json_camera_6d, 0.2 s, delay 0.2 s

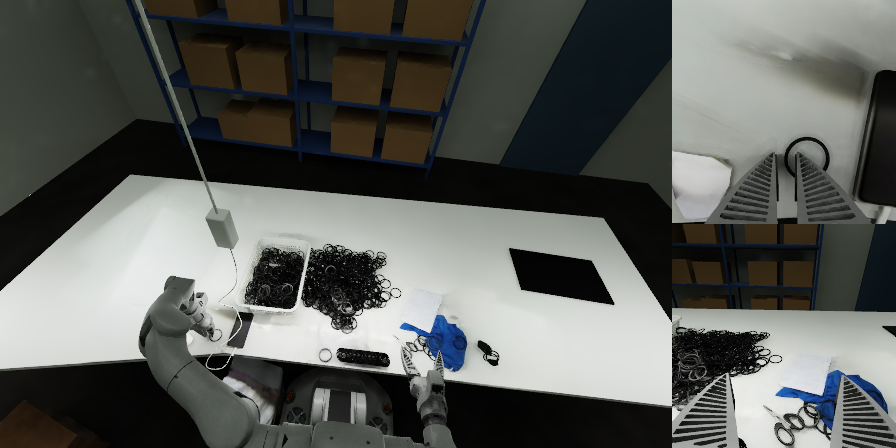R 302 458 1029, 10 -42 90, 99 10 -6, 119. L -556 479 1256, -3 68 73, 100 0 5, 20. Camera 1280, 3 -69 -73
{"right": {"position": [0.302, 0.458, 1.029], "rotation": [0.069, -0.904, -0.422, 0.993, 0.104, -0.059], "gripper": 0.119}, "left": {"position": [-0.556, 0.479, 1.256], "rotation": [-0.035, -0.733, 0.680, 0.999, -0.003, 0.048], "gripper": 0.020}}

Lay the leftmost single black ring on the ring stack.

{"right": {"position": [0.302, 0.458, 1.029], "rotation": [0.069, -0.904, -0.422, 0.993, 0.104, -0.059], "gripper": 0.119}, "left": {"position": [-0.558, 0.481, 1.256], "rotation": [-0.038, -0.731, 0.681, 0.999, -0.004, 0.051], "gripper": 0.021}}
